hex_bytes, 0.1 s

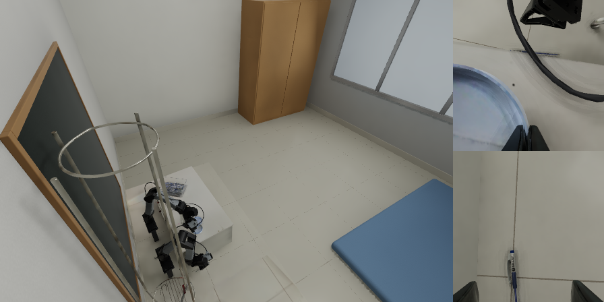R -164 1772 826, 45 79 42, 50 17 -85, 54. L -273 1567 969, 30 87 -39, -76 -3 -65, 4. Camera 1944, 0 61 79, 100 0 0

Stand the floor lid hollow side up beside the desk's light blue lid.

7287AB82F8417DB8198D07A082086E7DB7D57DFFFF
